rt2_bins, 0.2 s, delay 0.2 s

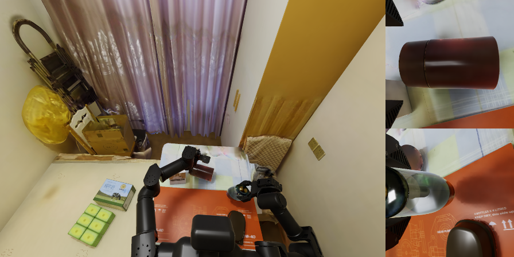R 393 -230 193, 20 55 -81, -96 27 -5, 76. L 604 85 133, 21 3 -98, -94 28 -20, 108. Camera -58 56 1237, 70 4 -72, 6 -100 0

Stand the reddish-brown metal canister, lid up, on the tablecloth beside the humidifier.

0 129 124 128 128 132 124 170 129 127 123 131 126 128 0
